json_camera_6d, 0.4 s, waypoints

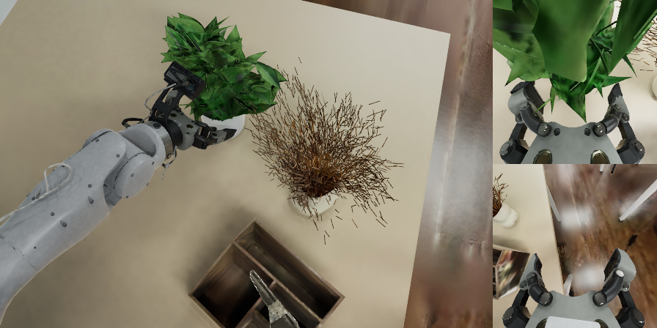R 336 289 651, 38 -39 84, 87 45 -19, 121. L -75 -98 967, 52 -40 75, 80 54 -27, 120. Camera 905, 0 -44 -90
{"right": {"position": [0.336, 0.289, 0.651], "rotation": [0.297, -0.805, -0.513, 0.874, 0.445, -0.192], "gripper": 0.121}, "left": {"position": [-0.075, -0.098, 0.967], "rotation": [0.297, -0.744, -0.599, 0.799, 0.537, -0.271], "gripper": 0.120}}

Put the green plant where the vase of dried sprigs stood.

{"right": {"position": [0.336, 0.289, 0.651], "rotation": [0.297, -0.805, -0.513, 0.874, 0.445, -0.192], "gripper": 0.121}, "left": {"position": [-0.061, -0.109, 0.983], "rotation": [0.299, -0.743, -0.599, 0.798, 0.539, -0.269], "gripper": 0.121}}
